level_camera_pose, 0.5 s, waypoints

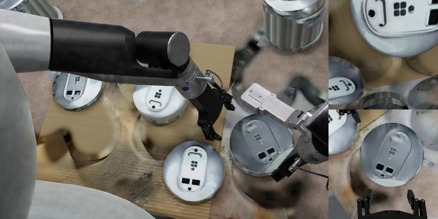R 110 801 242, -16 97 16, 71 0 71, 69. L -18 803 337, 34 92 -16, 43 0 90, 68. Camera 869, -16 89 42, 98 18 0
R528700311484597516571500571069 L495701334534592484543500590068

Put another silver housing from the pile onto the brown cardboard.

R530700310486598515571500570069 L497701333535592483543500590069
